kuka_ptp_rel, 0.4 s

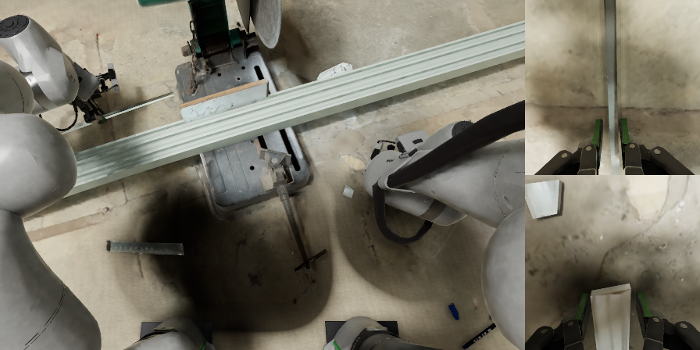R joints -2 11 -13 -156 10 166 -86, 384 -338 14, 1 -1 -100, 90 -44 1, 55. L joints 23 41 0 -98 0 139 93, 614 491 14, 0 0 -100, -92 -39 0, 23. Camera 157 12 828, 32 0 -95, 0 -100 0

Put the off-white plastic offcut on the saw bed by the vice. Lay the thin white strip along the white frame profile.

R: PTP_REL {A1 0.36, A2 0.08, A3 -0.36, A4 0.13, A5 -0.54, A6 -0.24, A7 0.52}
R: GRIP(2.4)
L: PTP_REL {A1 0.11, A2 -0.10, A3 -0.09, A4 -0.38, A5 0.09, A6 0.49, A7 0.17}
L: GRIP(0.0)
